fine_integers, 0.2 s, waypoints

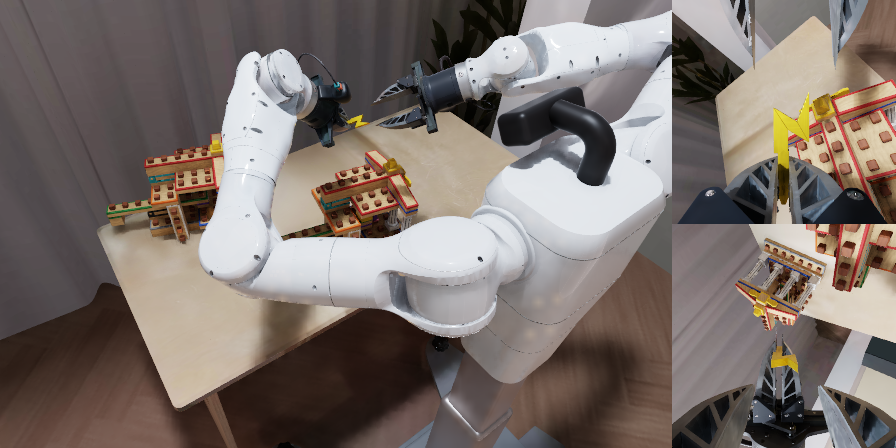R 423 -28 398, 60 67 -44, -78 36 -52, 45. L 475 18 363, 10 -73 -68, -79 36 -50, 7. Camera -238 542 957, 57 -40 -71, -58 -82 0
42253,-2791,39792,-13472,15169,1385,4521,47459,1828,36273,12253,-23576,10909,656

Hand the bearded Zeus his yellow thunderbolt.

42978,-2802,38593,-13211,14715,1863,4616,47465,1829,36260,12256,-23581,10900,0
